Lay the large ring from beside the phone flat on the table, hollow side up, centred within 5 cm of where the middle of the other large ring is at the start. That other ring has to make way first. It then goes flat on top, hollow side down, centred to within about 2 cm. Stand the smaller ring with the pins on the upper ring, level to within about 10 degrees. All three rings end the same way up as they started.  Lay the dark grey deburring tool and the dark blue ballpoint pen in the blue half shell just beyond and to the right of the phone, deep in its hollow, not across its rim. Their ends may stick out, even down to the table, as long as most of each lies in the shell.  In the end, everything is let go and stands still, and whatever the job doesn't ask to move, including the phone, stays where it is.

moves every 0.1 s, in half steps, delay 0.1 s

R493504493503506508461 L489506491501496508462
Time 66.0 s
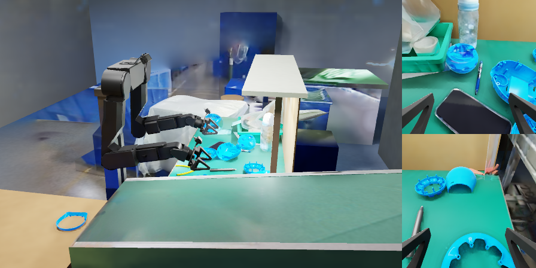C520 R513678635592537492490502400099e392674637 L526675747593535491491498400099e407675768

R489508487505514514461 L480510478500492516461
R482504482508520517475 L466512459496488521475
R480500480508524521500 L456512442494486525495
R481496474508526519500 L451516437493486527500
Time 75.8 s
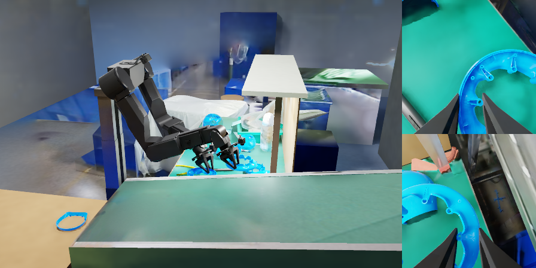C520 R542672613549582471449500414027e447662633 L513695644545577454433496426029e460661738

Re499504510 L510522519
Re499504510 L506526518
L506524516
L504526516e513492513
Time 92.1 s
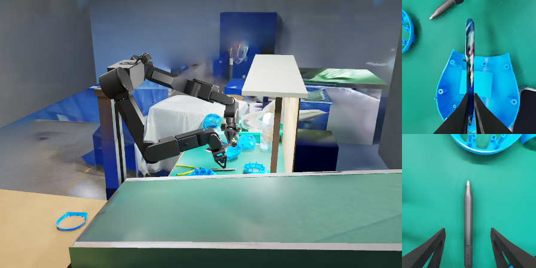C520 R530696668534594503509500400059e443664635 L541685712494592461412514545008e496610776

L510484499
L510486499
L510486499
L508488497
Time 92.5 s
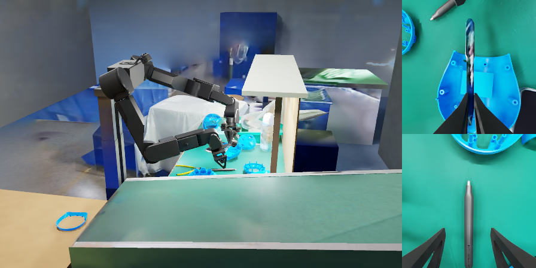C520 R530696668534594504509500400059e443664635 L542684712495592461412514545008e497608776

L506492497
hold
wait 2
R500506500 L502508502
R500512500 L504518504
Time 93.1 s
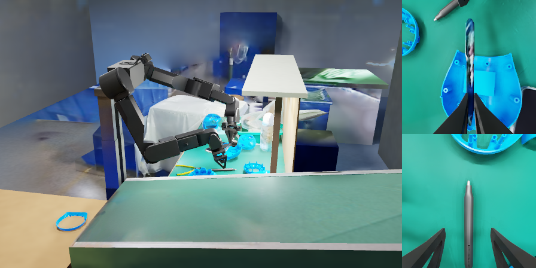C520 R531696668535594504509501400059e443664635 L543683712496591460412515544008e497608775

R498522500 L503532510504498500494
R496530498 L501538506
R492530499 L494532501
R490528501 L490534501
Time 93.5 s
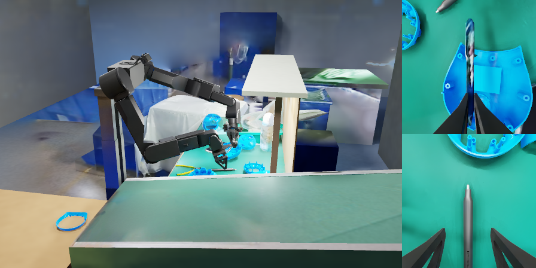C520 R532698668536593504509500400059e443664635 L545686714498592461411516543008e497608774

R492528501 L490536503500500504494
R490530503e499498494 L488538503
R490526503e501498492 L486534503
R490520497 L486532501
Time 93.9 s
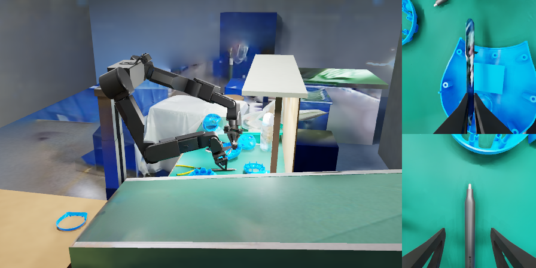C520 R531701669535594504510501400059e443664635 L546689714498592460411517543008e498609772

R494512497 L488532501
R496510498 L488534503
R494510499 L486536503
R496510498 L486532503
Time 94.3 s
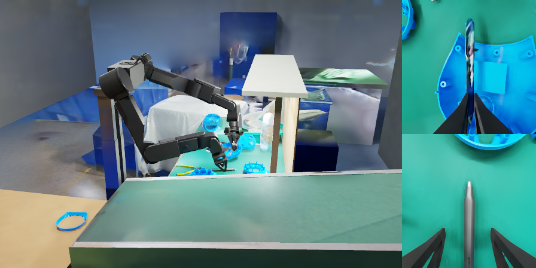C520 R531701668535594504509501400059e443664634 L547692715498592460411517543008e498609771

R496508498 L484526502
R496506500 L484520498
R496504500 L483518496
R498504500 L483518496
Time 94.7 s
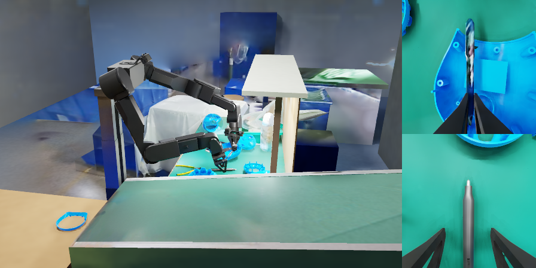C520 R531702668534594504509500400059e443664634 L547693716498592460411516543008e498610771

L483518496
L487514495
L494506497
hold
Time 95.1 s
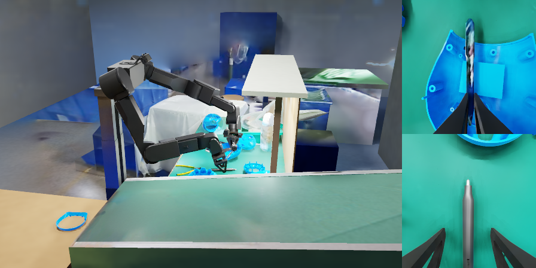C520 R531702668534594504509500400059e443664634 L545695715496592461411515543008e497611770

hold
hold
R500500500500500500460 L500502500500498500519
R500500500500500500460 L498502502500498500519
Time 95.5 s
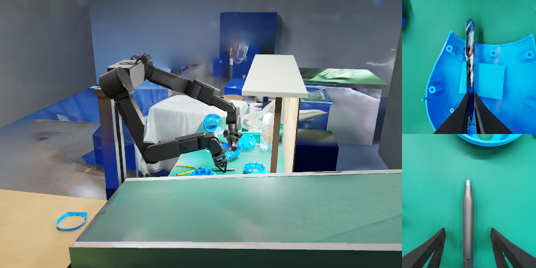C520 R531702668534594504509500400035e443664634 L545695715497592461411515543017e497611770

R500500500500500500460 L498500500498500500515
R500500500500500500476
R500500500500500500487 L502498504
R500500500500500500487 L502498504
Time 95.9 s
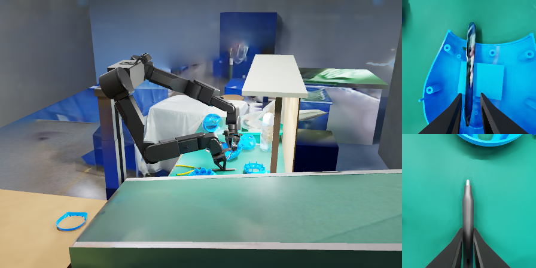C520 R531702668534594503509500400014e444664634 L545695715496592461411514543024e497611772

R500500500500500500487
R500482500 L502482502
R500464500 L500462502
R503438512502494498490 L497432510
R510414521503488494490 L494412519
R520424534505482489490 L485420534497500492500
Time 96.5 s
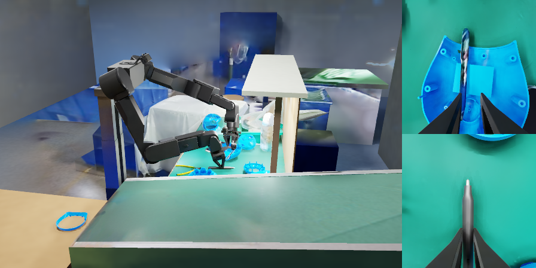C520 R529696670530595506512502401014e445663634 L541688718494593463410512542024e495610778

R518446542505478489490 L472438537497502492500
R508470543506476495490e525482487 L454456543498504496500
R507478529504484496490e520482484 L462482526
R514474519499486492490 L461486528
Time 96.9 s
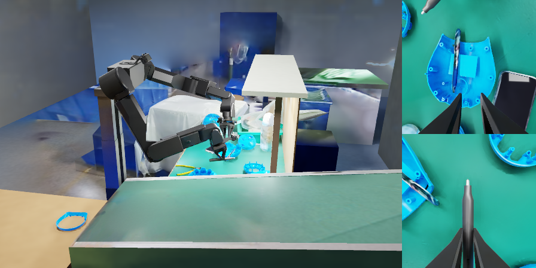C520 R531690678531594515528506404014e449660632 L535679726497592462411514542024e489608794

R511476531503480494490 L455478535
R508474543506476495490 L449474549e465480570
R511472551506472495490e536474494 L449494555e462482566
R512474557506470497490e542468496 L443512554502506500500
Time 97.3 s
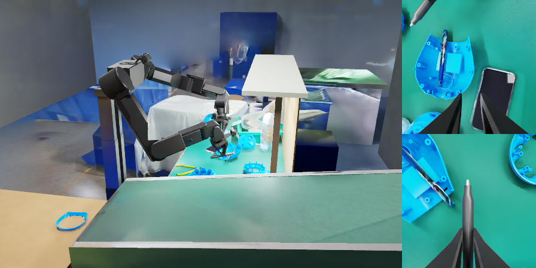C520 R531686687530592525543511410014e452658632 L527676733497592461410515542024e484608802

R511482533500480496490 L459512532
R511486533504480498490 L475510515
R506486556506468499490 L494500501
R514480559506468497490e547464507
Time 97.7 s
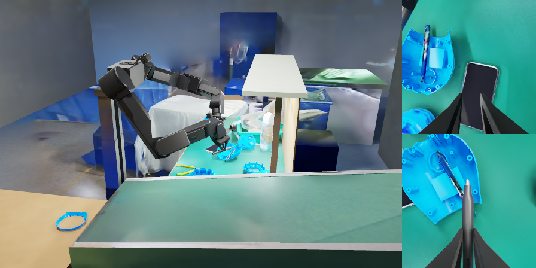C520 R532683696524591535562514423014e459652632 L522677737496592460411515543024e481607808

R514478563508474497490e545462512
R509486549502478496490
R502500542502484500490
R502504538504488500490
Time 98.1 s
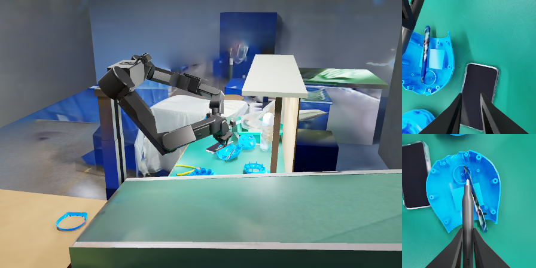C520 R533682703520589540571514431014e464648633 L521677737496592460411515544024e480607808

R503502534504490500490 L500498504
R505498528502492500490e521480508 L502498504
R505496528502494498490e523478506
R506496519498492496490
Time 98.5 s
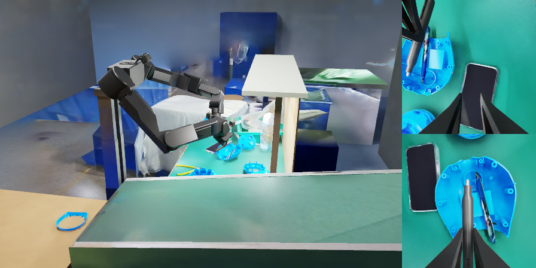C520 R534683709518588543575516436014e466646634 L521677737496592461411515544024e480607808

R504500518500494500490
R504500518500494500490
R502494522
R502490520
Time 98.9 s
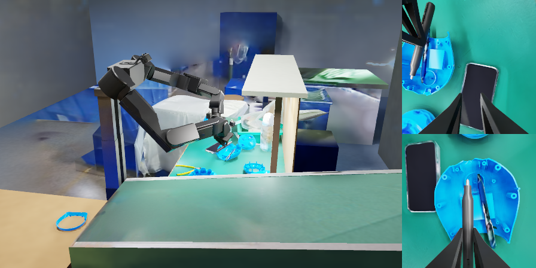C520 R534685709516589543577516438014e468645635 L521677737496592461411515544024e480607808

R504488516
R501490514
R501490514
R501492512
R501494508
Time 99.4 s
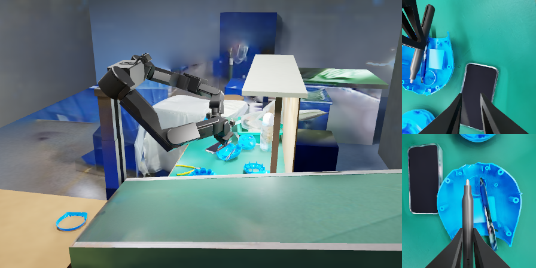C520 R534684711516589543577516439014e469644636 L521677737496592461411515544024e480607808

R500498504
hold
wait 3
R500508502
R502518504
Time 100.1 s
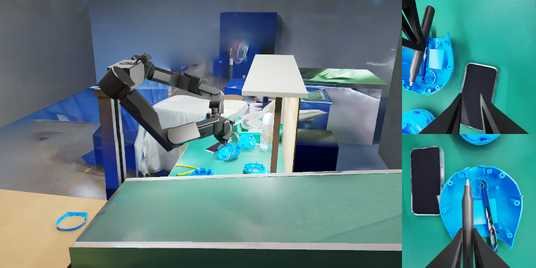C520 R534684712517588544578516439014e469644637 L521677737496592461411515544024e480607808

R504532504
R506538503
R504528498
R504524498
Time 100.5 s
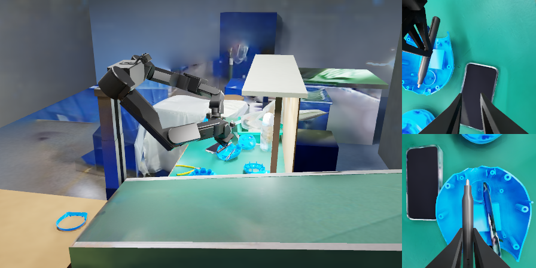C520 R535689713516588545578517439014e470644638 L521677737496592461411515544024e480607808

R506522499
R504524502
R504516500
R504512500
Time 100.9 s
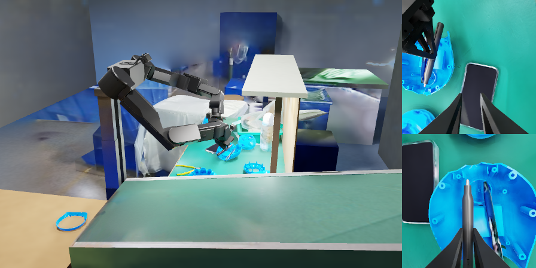C520 R536693714516588545578517439014e470644640 L521677737496592461411515544024e480607808

R506512499
R504516500
R504518500
R504514498
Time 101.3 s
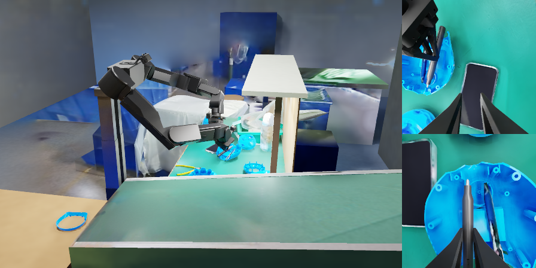C520 R536695715516588545578517439014e471644641 L521677737496592461411515544024e480607808

R504506498
R504502496e506492495
R502500498e505492493
R501502494
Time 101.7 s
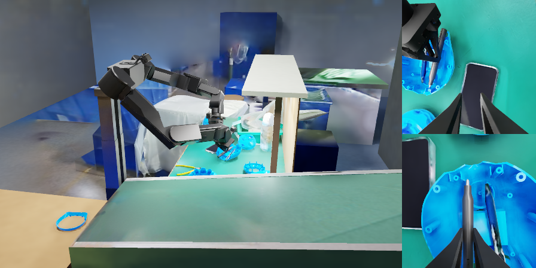C520 R536696716516588544578516440014e471643642 L521677737496592461411515544024e480607808

R503502490
R503500492
R501500494
R501500494
R501500494
R501500494
R502500496
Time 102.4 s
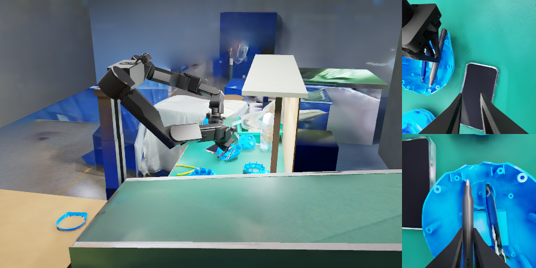C520 R536696715516588544578516439014e471643642 L521677737496592461411515544024e480607808

hold
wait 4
R500500500500500500516
R500500500500500500516
R500500500500500500514
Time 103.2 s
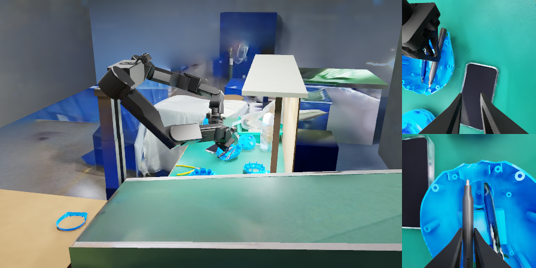C520 R536696715516588544578516439026e471643641 L521677737496592461411515544024e480607808

hold
hold
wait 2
R500484500
R500466500
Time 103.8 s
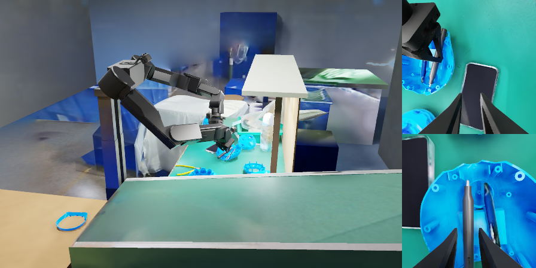C520 R536695714515589543577516439028e472642640 L521677737496592461411515544024e480607808

R510440495502502496500
R517424490503506494500
R535442470503516490500
R546470455503522488500
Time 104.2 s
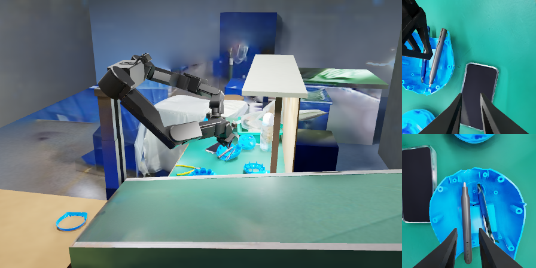C520 R539686712520588542574515434028e472642638 L521677737496592461411515544024e480607808

R537494450499520490500
R537498446497520490500
R541498448499522490500
R536498454499520492500
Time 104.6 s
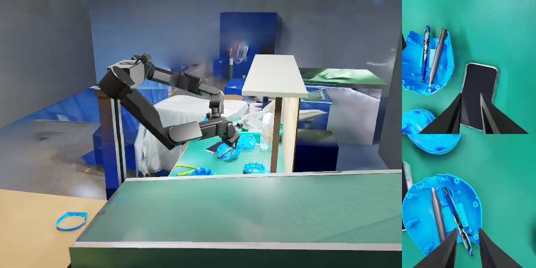C520 R548685701533587537564509424028e471641634 L521677737496592461411515544024e480607808

R539502448497522492500
R544504441497524490500
R540506442497522494500
R540508440497522494500
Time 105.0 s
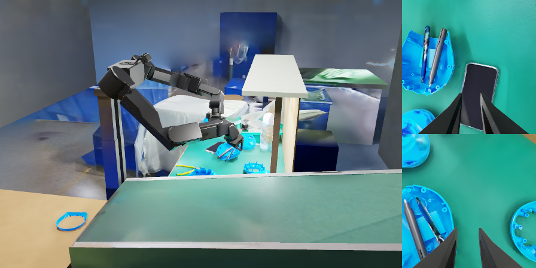C520 R556685691544584531551504414028e471641632 L521677737496592461411515544024e480607808

R541508444497522494500
R533510448498518496500
R526510459498514496500
R519514466498510498500
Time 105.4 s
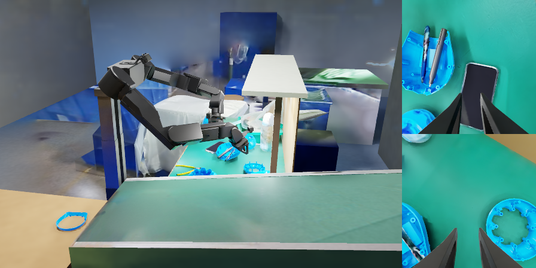C520 R562685684550583526543502410028e471640631 L521677737496592461411515544024e480607808

R515518472498508500500
R515518472498508500500
R514514478498506500500
R511512485
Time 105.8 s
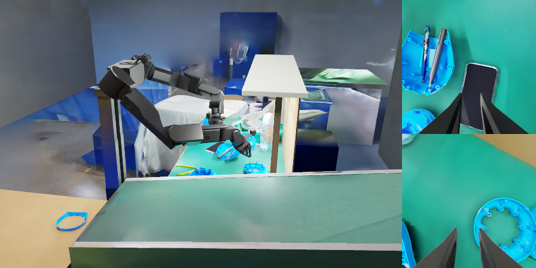C520 R565688680552582523539501408028e472639631 L521677737496592461411515544024e480607808

R509510489500504500500
R509510489500506498500
R507512489
R505512493
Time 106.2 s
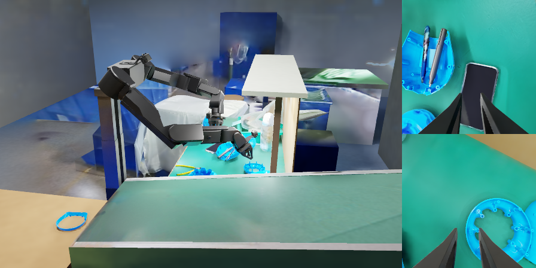C520 R567689677554582522537500407028e472638631 L521677737496592461411515544024e480607808

R504506496
hold
hold
hold
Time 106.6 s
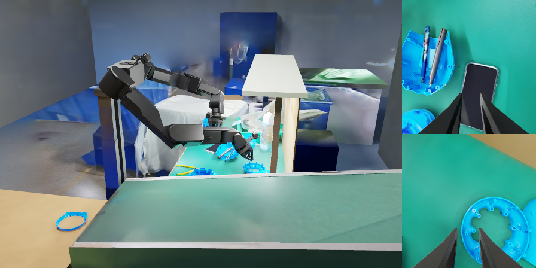C520 R567690676553582521536500407028e472638631 L521677737496592461411515544024e480607808

hold
R500502504
R499502506
R499500508
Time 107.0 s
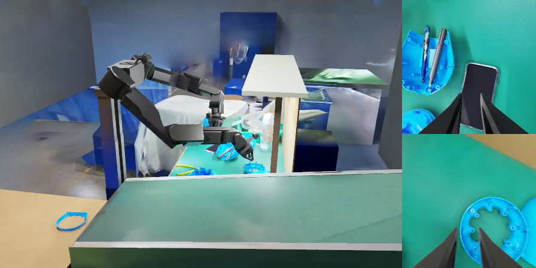C520 R567690676554582521536500407028e472638631 L521677737496592461411515544024e480607808

R499500508
hold
hold
hold
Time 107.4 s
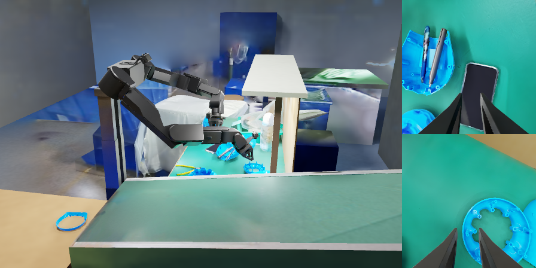C520 R567690677554582521536500407028e473638632 L521677737496592461411515544024e480607808

hold
R498512498500496500522
R498522496500490500522
R495532490498492502512
R497532486
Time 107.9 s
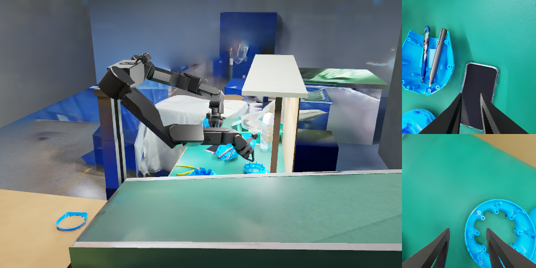C520 R567693677553581525541501409049e473638632 L521677737496592461411515544024e480607808

R499526490498498502500
R500516496
R500512500
R502510504
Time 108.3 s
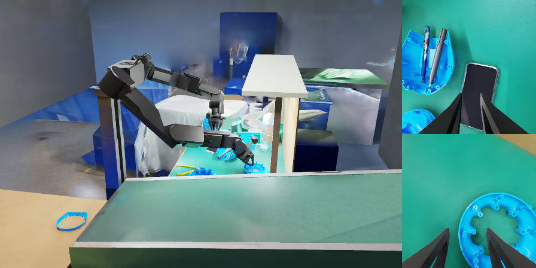C520 R566697676552582524541501409049e473638632 L521677737496592461411515544024e480607808

R500514502
R500516500
R500516498
R500510500
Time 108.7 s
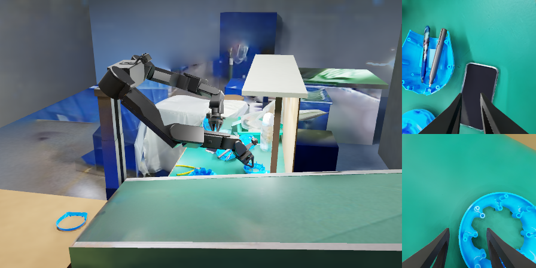C520 R566700676552582525541502409049e473638633 L521677737496592461411515544024e480607808

hold
hold
hold
R502498500498498498460
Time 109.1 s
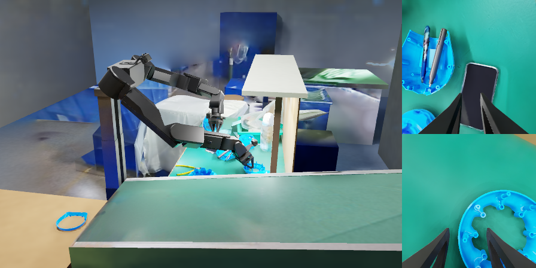C520 R566700676552582525541501409049e474638634 L521677737496592461411515544024e480607808

R502498500498498500460
R500500498498500500466
R500500500500500500479
R498500502500498500479
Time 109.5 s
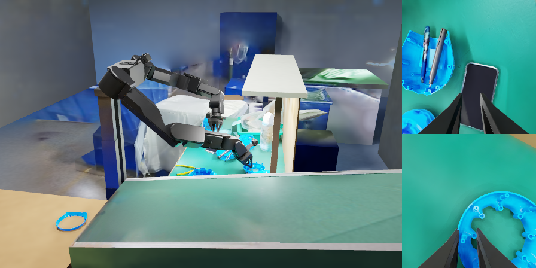C520 R567700676552582524542500409022e474637634 L521677737496592461411515544024e480607808

R500500500500500500479
R500480500
R500462500
R487436495
R474422483504504496490
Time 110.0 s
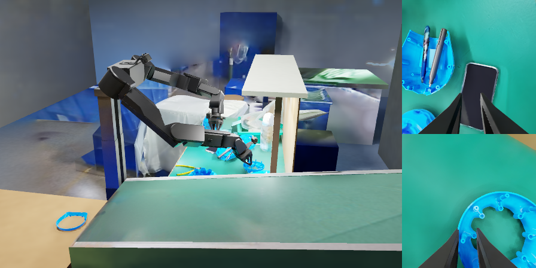C520 R566694678550583523542499409022e472639631 L521677737496592461411515544024e480607808

R453444469505508493490
R433478473506508495490
R423492476504506500490
R450490481
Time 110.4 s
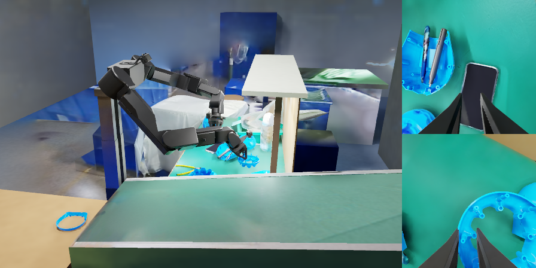C520 R554688672551583520536501407022e464644622 L521677737496592461411515544024e480607808

R457478476501504494490
R444480467502510496490
R428486463502510498490
R447496471
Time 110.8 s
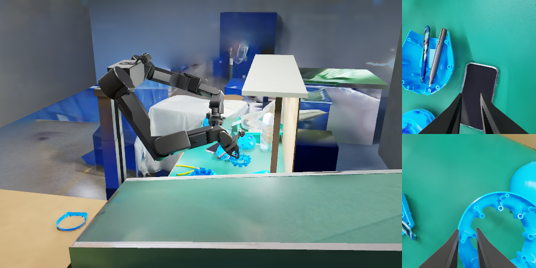C520 R544685667553583518530501405022e455649617 L521677737496592461411515544024e480607808

R451486477502504496490e447524477
R443482470502508496490e439526474
R426486463504510498490
R445494469500506500490
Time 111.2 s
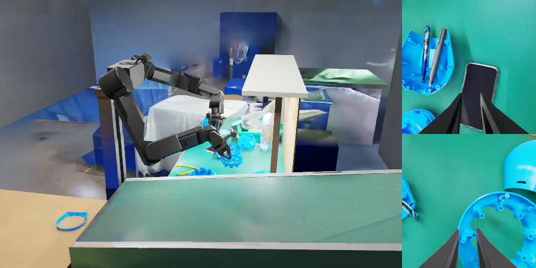C520 R534684663554582516526501403022e445654612 L521677737496592461411515544024e480607808

R451486473500506498490
R442480468502510496490
R428484461502510496490
R445496469
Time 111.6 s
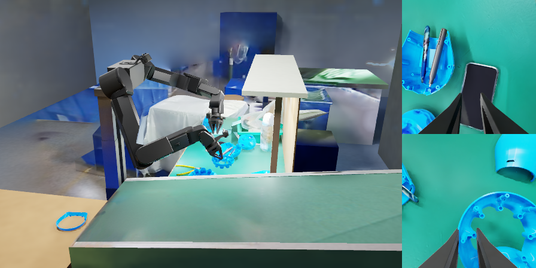C520 R522683658556582513519502402022e435657608 L521677737496592461411515544024e480607808

R449488475500504498490
R445486469500508498490
R438490464500508498490
R449496473
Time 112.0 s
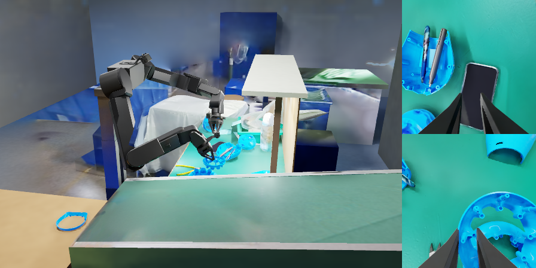C520 R513682654556582511515502401022e427658604 L521677737496592461411515544024e480607808

R462496478500504498490
R470500479
R470508479
R474506481
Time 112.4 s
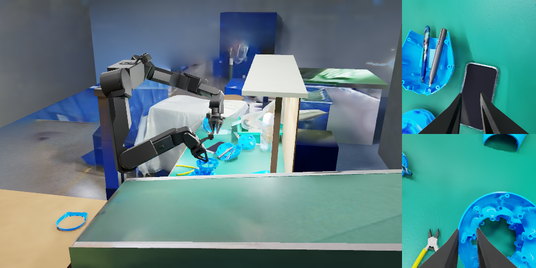C520 R508683653556582510514503401022e421658602 L521677737496592461411515544024e480607808

R480502480498504500490
R480502484
R482502484
R480504482
